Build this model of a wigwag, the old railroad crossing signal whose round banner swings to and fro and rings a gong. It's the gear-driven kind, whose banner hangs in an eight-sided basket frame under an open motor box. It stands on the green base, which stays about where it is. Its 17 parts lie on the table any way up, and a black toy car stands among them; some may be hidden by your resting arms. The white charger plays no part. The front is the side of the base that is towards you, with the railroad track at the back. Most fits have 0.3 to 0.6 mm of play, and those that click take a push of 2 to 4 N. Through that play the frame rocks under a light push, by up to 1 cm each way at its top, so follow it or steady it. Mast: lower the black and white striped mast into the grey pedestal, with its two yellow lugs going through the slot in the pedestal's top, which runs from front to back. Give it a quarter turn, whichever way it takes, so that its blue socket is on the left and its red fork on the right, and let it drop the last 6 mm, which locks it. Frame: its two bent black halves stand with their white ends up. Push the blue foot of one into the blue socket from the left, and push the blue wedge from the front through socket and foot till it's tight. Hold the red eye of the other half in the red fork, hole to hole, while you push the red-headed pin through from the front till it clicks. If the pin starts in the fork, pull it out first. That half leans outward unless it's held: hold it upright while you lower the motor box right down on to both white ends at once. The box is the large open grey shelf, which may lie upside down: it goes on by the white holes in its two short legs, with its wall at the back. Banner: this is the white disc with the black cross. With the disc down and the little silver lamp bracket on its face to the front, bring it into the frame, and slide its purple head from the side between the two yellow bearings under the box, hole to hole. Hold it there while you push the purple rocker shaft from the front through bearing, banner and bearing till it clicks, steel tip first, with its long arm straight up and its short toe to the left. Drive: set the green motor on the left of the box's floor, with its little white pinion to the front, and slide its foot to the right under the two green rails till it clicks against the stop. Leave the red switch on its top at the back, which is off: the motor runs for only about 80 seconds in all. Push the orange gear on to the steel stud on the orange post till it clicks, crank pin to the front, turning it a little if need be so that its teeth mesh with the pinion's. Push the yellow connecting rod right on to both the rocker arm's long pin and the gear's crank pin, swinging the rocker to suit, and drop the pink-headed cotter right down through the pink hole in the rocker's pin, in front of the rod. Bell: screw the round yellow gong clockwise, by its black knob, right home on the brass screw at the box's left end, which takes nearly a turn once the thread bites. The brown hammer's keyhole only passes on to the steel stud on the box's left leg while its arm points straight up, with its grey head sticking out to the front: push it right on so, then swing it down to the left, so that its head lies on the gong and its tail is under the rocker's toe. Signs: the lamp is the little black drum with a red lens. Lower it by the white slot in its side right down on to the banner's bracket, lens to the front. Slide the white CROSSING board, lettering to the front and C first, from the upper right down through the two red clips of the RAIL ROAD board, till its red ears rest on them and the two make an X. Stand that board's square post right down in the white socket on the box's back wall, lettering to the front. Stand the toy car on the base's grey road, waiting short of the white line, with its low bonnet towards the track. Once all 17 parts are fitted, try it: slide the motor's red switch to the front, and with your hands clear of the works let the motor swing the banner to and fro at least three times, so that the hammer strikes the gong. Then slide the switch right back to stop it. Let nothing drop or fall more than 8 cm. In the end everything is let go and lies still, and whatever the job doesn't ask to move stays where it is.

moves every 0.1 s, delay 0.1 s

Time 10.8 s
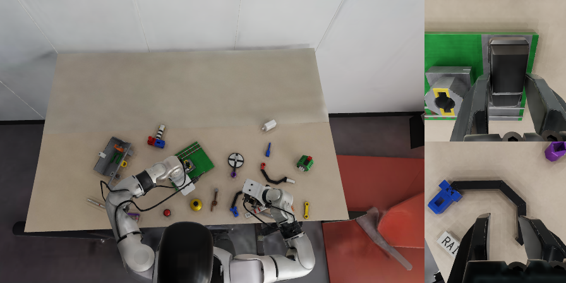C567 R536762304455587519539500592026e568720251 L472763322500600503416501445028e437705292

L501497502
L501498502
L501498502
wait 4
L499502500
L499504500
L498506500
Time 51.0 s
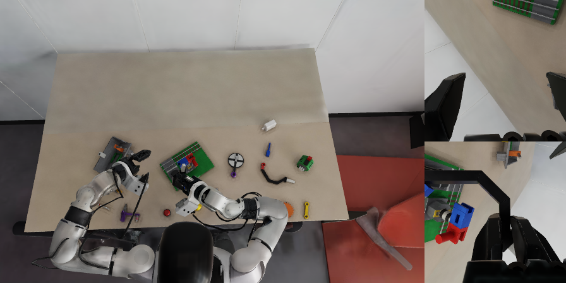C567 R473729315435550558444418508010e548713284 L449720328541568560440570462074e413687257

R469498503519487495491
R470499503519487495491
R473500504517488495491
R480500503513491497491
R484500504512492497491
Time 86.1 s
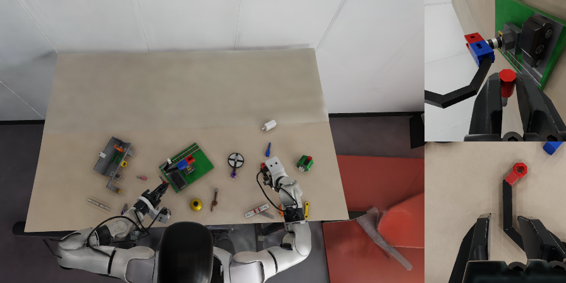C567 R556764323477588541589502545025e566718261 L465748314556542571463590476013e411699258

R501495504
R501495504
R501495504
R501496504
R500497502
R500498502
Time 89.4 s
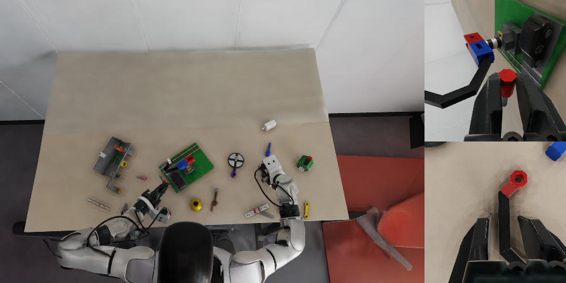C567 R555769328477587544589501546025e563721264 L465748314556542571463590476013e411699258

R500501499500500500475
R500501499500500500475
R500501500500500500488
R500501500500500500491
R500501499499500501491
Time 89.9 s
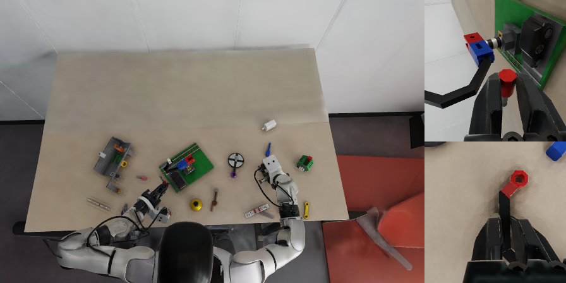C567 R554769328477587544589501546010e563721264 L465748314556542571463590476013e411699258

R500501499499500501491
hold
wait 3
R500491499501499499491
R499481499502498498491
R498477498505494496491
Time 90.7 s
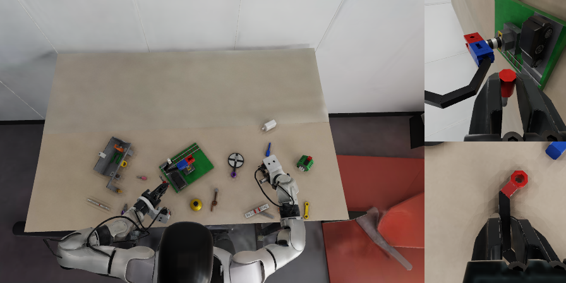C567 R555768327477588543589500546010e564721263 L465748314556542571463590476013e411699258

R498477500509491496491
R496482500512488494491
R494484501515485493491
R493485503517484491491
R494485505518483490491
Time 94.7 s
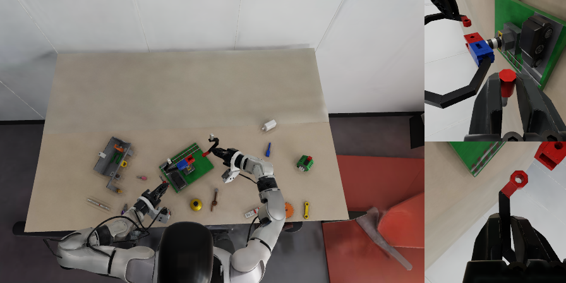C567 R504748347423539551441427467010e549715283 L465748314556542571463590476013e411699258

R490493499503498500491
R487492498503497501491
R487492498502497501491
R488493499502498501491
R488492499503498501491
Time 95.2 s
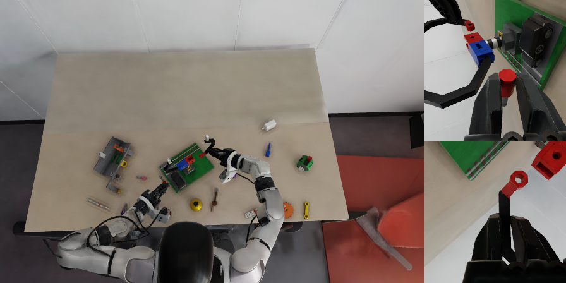C567 R501748346423540550439429463010e548715284 L465748314556542571463590476013e411699258

R488492499503498502491
R491492499502498502491
R493493500
R495493500
R496493500
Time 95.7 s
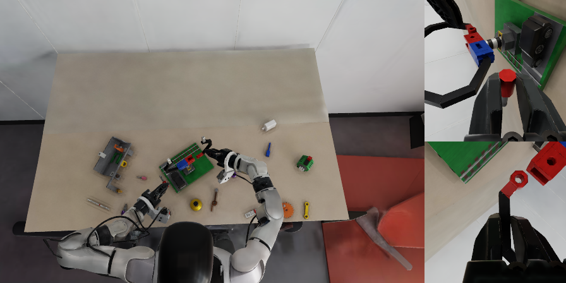C567 R499748345423540549440431461010e547715284 L465748314556542571463590476013e411699258

R496493500
R497493501
R498494501
R498494501
R499496501
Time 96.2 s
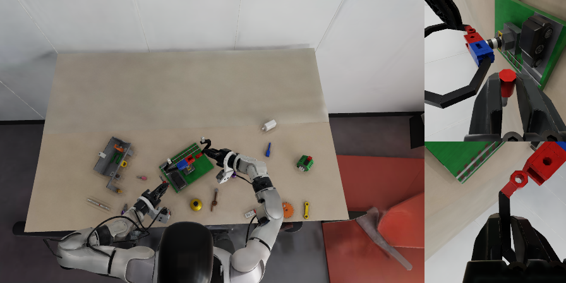C567 R498747345422539549440430461010e547715284 L465748314556542571463590476013e411699258

R499497501
hold
hold
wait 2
R498499499
R497498498501500501491
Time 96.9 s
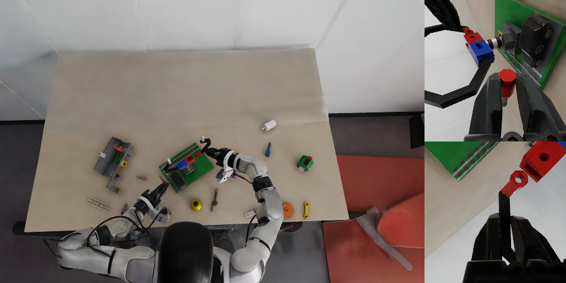C567 R498746346422538549441430460010e547715284 L465748314556542571463590476013e411699258

R495498497502499502491
R497500498
R499501499
R499501499
R499502499
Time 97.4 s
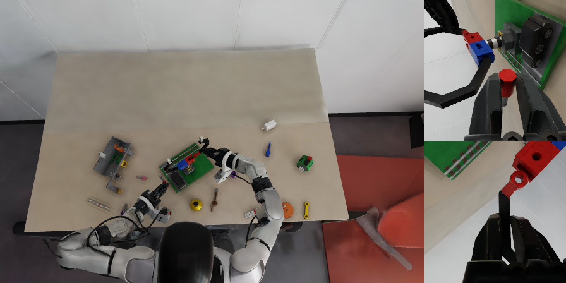C567 R496745345420536549443430458010e548716283 L465748314556542571463590476013e411699258

R500503499
R500502499
R500502499
hold
hold
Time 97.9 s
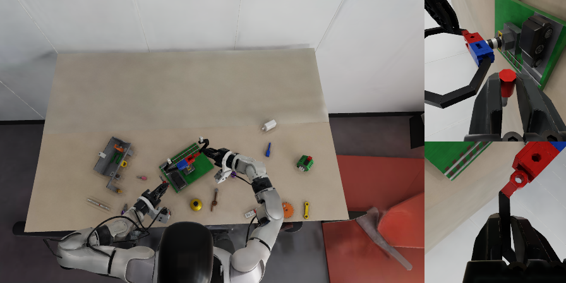C567 R496745345421536549442430458010e548716283 L465748314556542571463590476013e411699258

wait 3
R499500499
hold
hold
R500500500
hold
R499500499
R498500499
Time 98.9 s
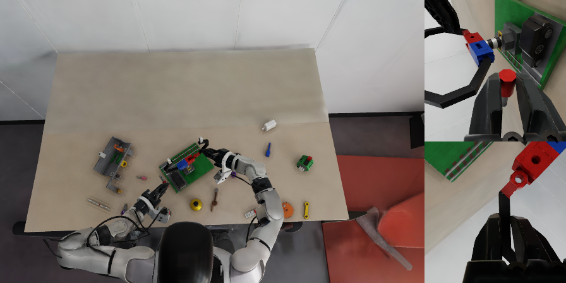C567 R496746345421536549442430458010e548716283 L465748314556542571463590476013e411699258

R498500499
R499500499
R498500498
R497500497
R496500497
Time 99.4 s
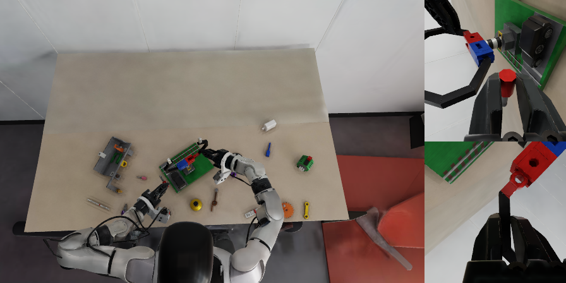C567 R495746344421536549442430458010e548717283 L465748314556542571463590476013e411699258

R496500497
R496500497
R496500497
R495499497
R496499497
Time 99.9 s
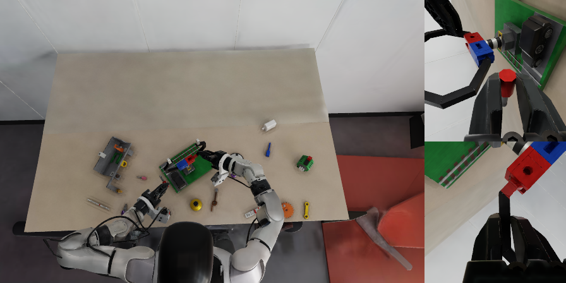C567 R493746343421536549442430458010e548718282 L465748314556542571463590476013e411699258

R496499497
R496500497
R497500498
R498500498
R498500499
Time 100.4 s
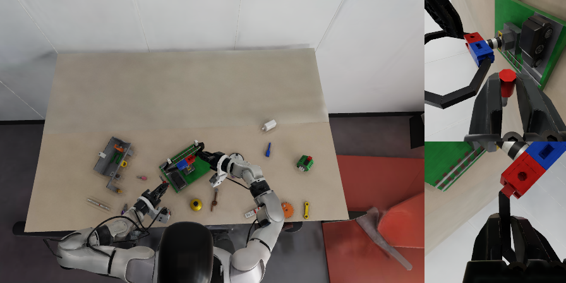C567 R492746342421536549442430458010e548718282 L465748314556542571463590476013e411699258

hold
hold
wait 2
R501499499500501501491
hold
hold
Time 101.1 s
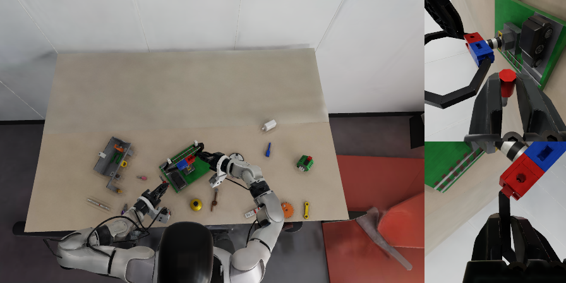C567 R491746342421536549442429459010e548719282 L465748314556542571463590476013e411699258

hold
hold
hold
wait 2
R501500500501501500491
hold
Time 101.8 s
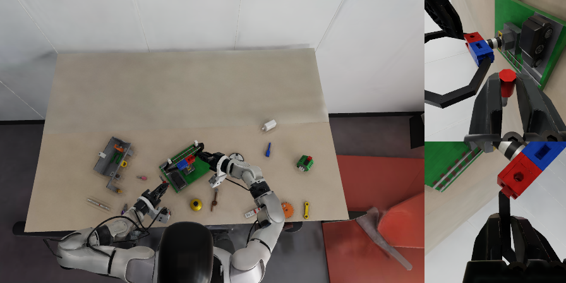C567 R491746341421535550443429459010e549719281 L465748314556542571463590476013e411700258

hold
hold
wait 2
L510502497500501501490
L521505494500501502490
L532505496501500504490
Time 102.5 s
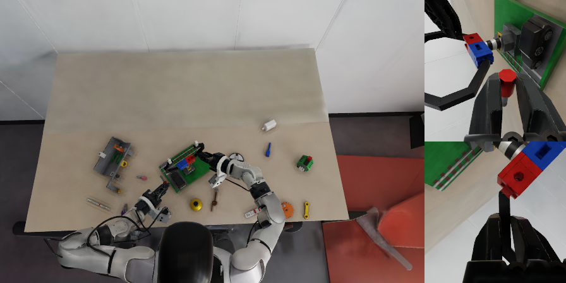C567 R491746341421535551442430459010e549719281 L467749313556542571463590476013e411702259

L535504499500499505490
L535499507500497504490
L533496513500496504490
L524496512500496503490
L517497515501497501490e517520514
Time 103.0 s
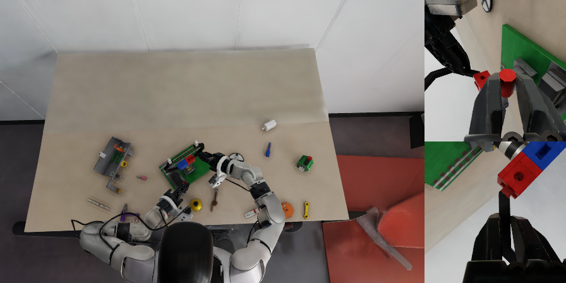C567 R492746341421535551442430459010e549719281 L486749315554546571460588474013e419719269

L513499517502499500490e514514509
L515496518503500498490
L511495515
L509498512
L508499511501500499490
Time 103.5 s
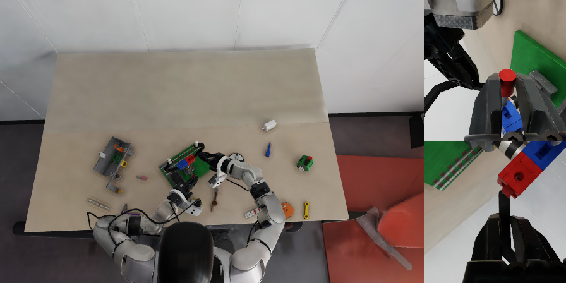C567 R492746342421535551442430459010e549719281 L491749320554545572461588474013e424724274

L507500510502501498490
L506499509
L506497508
L507497508
L507497509502501498490
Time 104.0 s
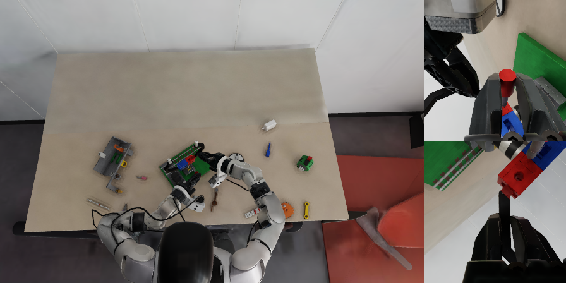C567 R492746342421535551442430459010e549719281 L493751323554544571461589475013e427725275

L506497507
L504496504
L503494503
L502494502
L502494502
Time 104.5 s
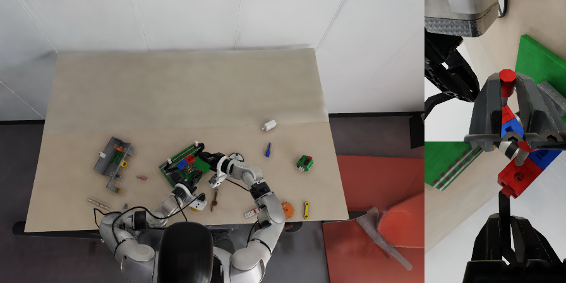C567 R492746342421535551442430459010e549719281 L495752325555544571462589475013e428725276

L502494502
L502495501
L501497501
L501498500
hold
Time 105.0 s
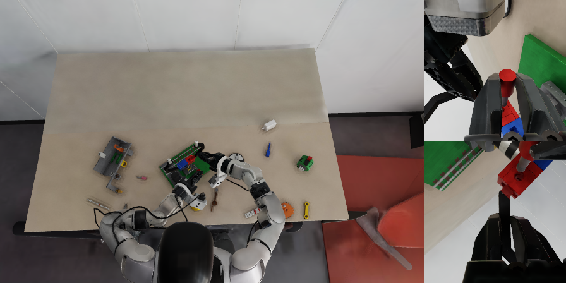C567 R492746342421535551442430459010e549719281 L495751325556542572463590476013e428725277

hold
hold
R500501500
R501501500
R501501500
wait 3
L499500501
L498500503
L497500503
L496501504500498500490
L496502503
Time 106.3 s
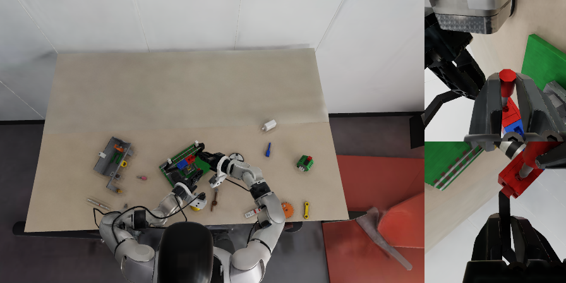C567 R492746342421534551443430458010e549719281 L495750326556541572463590477013e428725277

L496501503
L497501502
L497502502
L498502502
L498502501
L498502501
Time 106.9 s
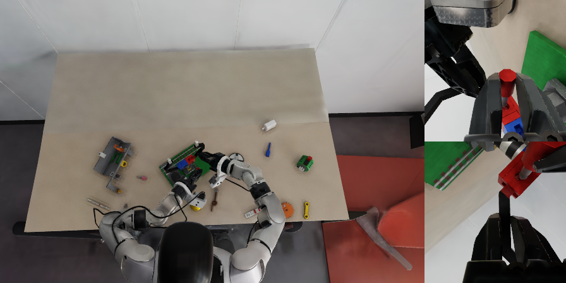C567 R492746342421534551443430458010e549719281 L494750327555541573463590477013e428725277

hold
hold
hold
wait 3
L498500501
L498500501
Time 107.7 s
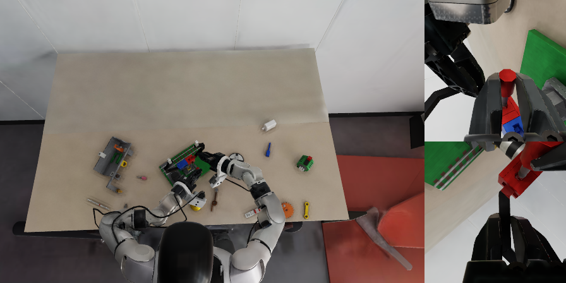C567 R492746342421534551442430458010e549719281 L494750327555541573463590477013e428725277

L498500502
hold
L499500502
L499500502
L498500502
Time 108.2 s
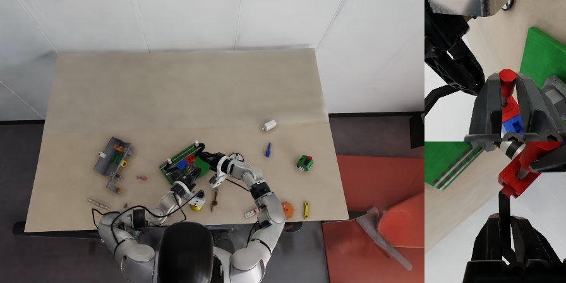C567 R492746342421534551442430458010e549719281 L493750328555541573463590476013e427724276

L498500502
L498500503
L498500503
L498500503
L497500503
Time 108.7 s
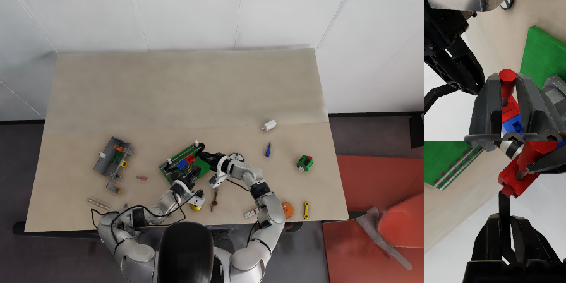C567 R492746342421534551442430458010e549719281 L493750328555541572464590477013e427724276

L497500503
L497500504
L496499505
L496499504
L497500504
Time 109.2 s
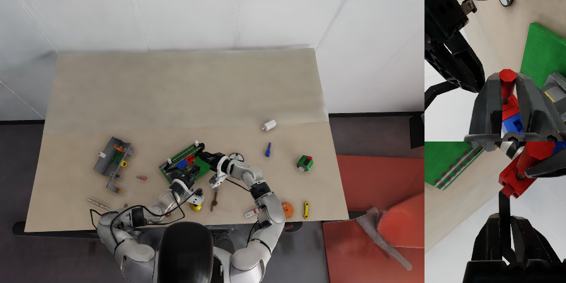C567 R492746342421535551442430459010e549719281 L492750329556541572464590477013e426724276

L496500504
L496500504
L497500503
L497500504
L496500504
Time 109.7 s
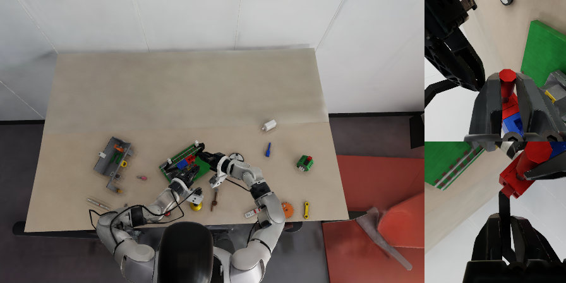C567 R492746342421535551442430459010e549719281 L492750330556541572464590477013e426723276

L496500504
L496500504
L496500505
L496500504
L496500504
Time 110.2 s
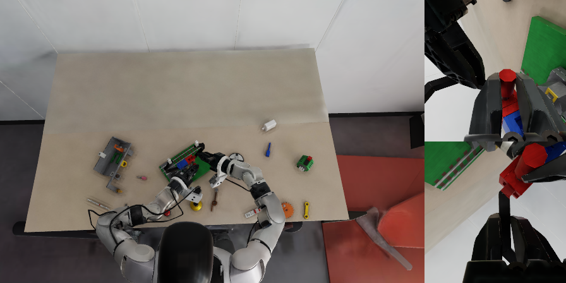C567 R492746342421535551442430459010e549719281 L491750331556541572464590477013e426723276

L496499504
L495500505
L495500506
L495500506
L495499506
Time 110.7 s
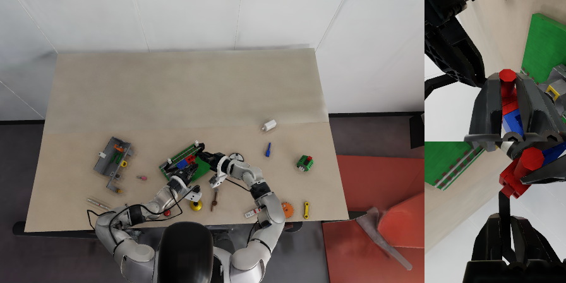C567 R492746342421535551442430459010e549719281 L491750332556541572464590477013e425722276

L494498506
L495498505
L495499505
L495499505
L496499504
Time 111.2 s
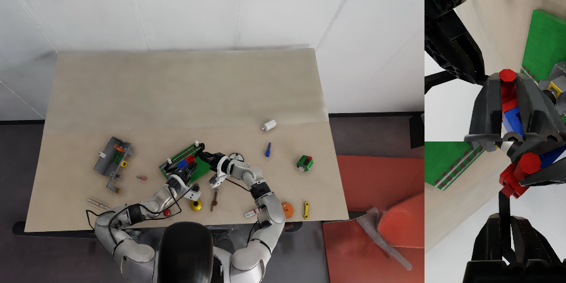C567 R492746342421535551442430459010e549719281 L490750333556541572464590477013e425722276

L496499503
L496499503
L496499503
L496499503
L496499503
L497499503
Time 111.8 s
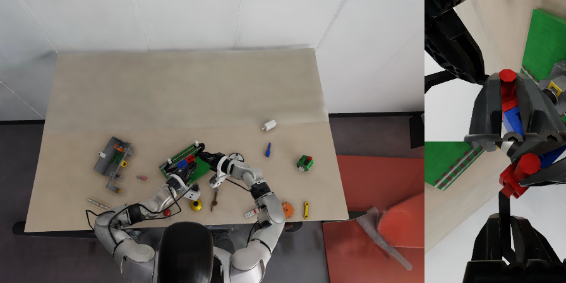C567 R492746342421535551442430459010e549719281 L490750333557541571464590477013e425721276

L497499503
L497499503501499501514
L497499503501499500509
L498499502501500500506
L503501498
L503501498
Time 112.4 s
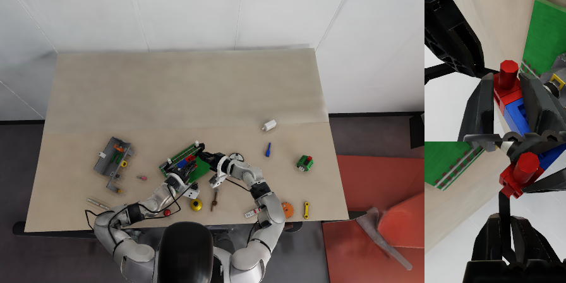C567 R492746342421535551442430459010e549719281 L488750334555541573463590477022e425721276

L502501498
L502501498
L502500498
L502500498
L502501498
L502500498
L502500498
L502500499
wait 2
L494496490
L487492481499499499500
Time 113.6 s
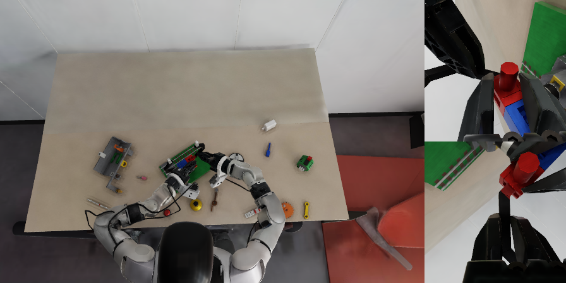C567 R492746342421535551442430459010e549719281 L488750333555541572463590477022e423720275

L481488473497498496500
L480486470496497493500
L488489479498498494500
L487491480497497491500
L481494477494495488500
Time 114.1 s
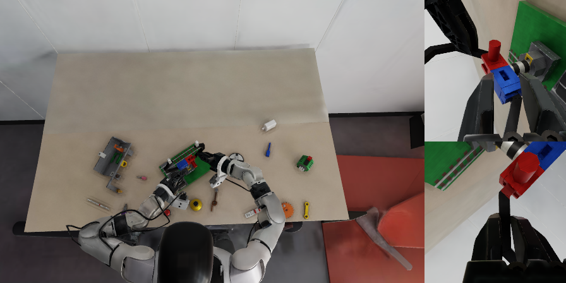C567 R492746342421535551442430459010e549719281 L479746323555541573471591471022e415714265

L482497480494496490500
L485494480494496487500
L479496479493494485500
L482499483493495488500
L483497484494495486500
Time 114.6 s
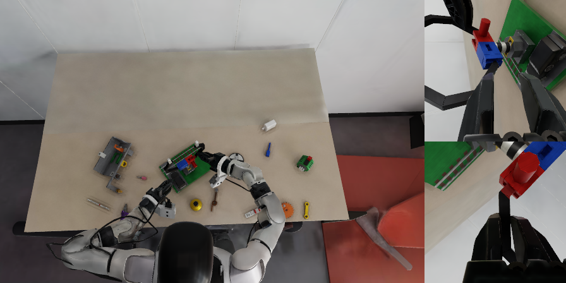C567 R492746342421535551442430459010e549719281 L468746315554541574487590459022e411705257

L477499482493493484500
L477504486493493489500
L478502488493493487500
L471504486492491485500
L472507486491492489500
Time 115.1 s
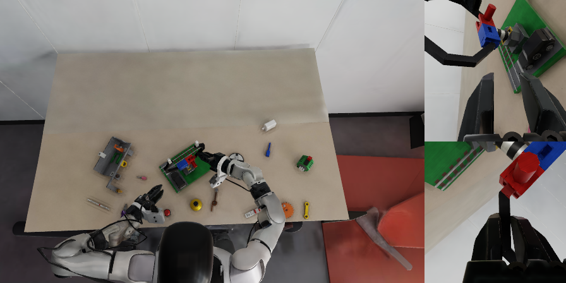C567 R492746342421535551442430459010e549719281 L460744309554537575507587452022e411693253

L471507487492491488500
L465508487491490487500
L468509488492491490500
L466509489492490489500
L462510488491489487500
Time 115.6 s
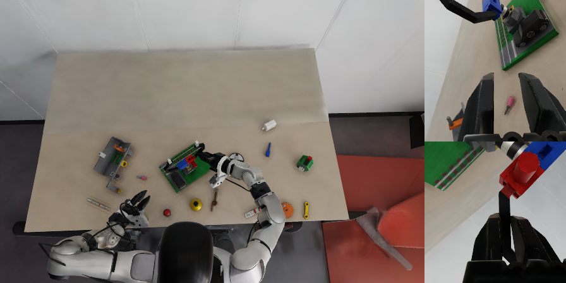C567 R492746342421535551442430459010e549719281 L448745305553534578528579446022e412688252

L467510490492490490500
L465510490492490489500
L460511490491488487500
L466510491493490491500
L467509492493490490500
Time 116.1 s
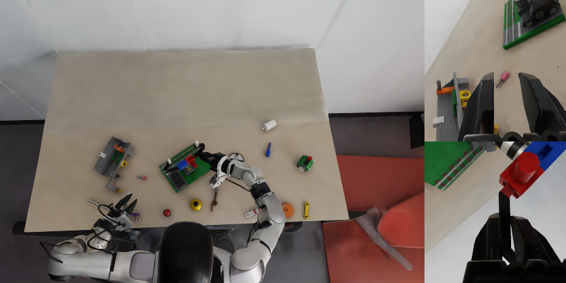C567 R492746342421535551442430459010e549719281 L435748302549532581550566444022e411692251

L464510492492489488500
L456512493490487485500
L456510494490487484500
L458508496491488484500
L460506498492488484500e500519489
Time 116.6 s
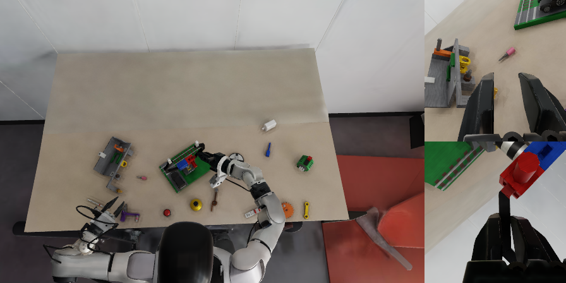C567 R492746342421535551442430459010e549719281 L423752301545530584571545446022e410700249

L462505499492488484500e500515490
L464503502493488484500
L469501508494490483500
L473505505492491482500
L476506505490492482500
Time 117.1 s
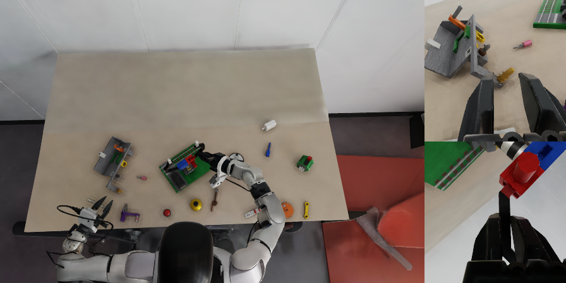C567 R492746342421535551442430459010e549719281 L412754303542527586588512453022e410707246

L479506505490493482500
L483505506489494482500
L485505507489495482500
L487504508489497482500
L489505508488497481500
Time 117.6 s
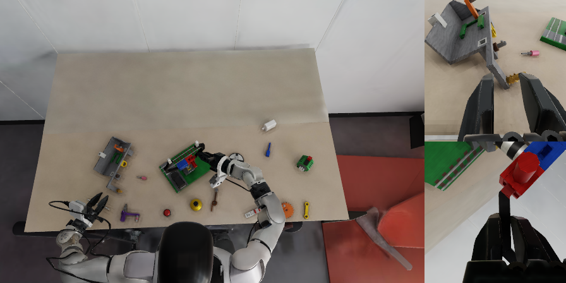C567 R492746342421535551442430459010e549719281 L408755308545526585589482458022e410711247

L490505508487497482500
L492505506488497485500
L493506503490498489500
L494507500491499492500
L494507500491499493500
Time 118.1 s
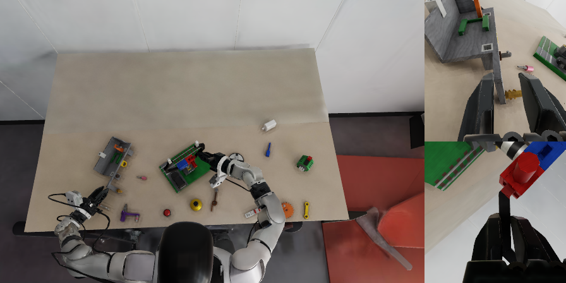C567 R492746342421535551442430459010e549719281 L408756313551524582581455463022e412715252

L495506500491499494500e503509506
L495506500491499494500e504510507
L495504501493499495500
L492502500495498498500
L493503496496498501500
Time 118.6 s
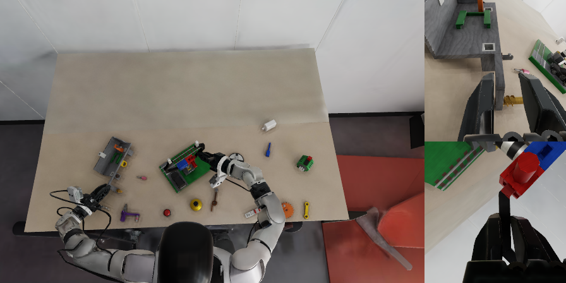C567 R492746342421535551442430459010e549719281 L409757316555525579575443466022e413719256

L493502495497499502500
L494501496
L494501497
L495503495
L496502496
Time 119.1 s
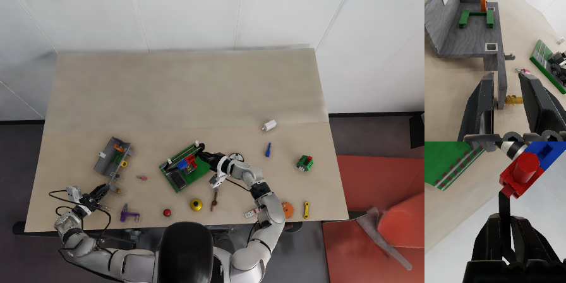C567 R492746342421535551442430459010e549719281 L408757316555527579575443468022e414719256

L497501498
L497500499
L498499500
hold
L501499501
